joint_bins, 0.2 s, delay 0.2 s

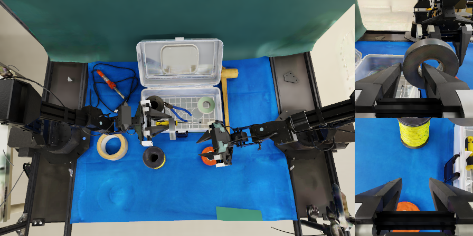R joints 9 -5 49 3 -5 -2, -61 -63 118, -11 77 -63, 99 14 0, 36. L joints 3 5 59 -1 -64 0, 24 44 173, 6 -100 0, -100 -6 1, 24. Camera -164 13 890, 27 0 -96, -1 -100 -1

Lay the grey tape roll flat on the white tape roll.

124 138 133 131 84 126 141 128 128 128 128 128 128 0
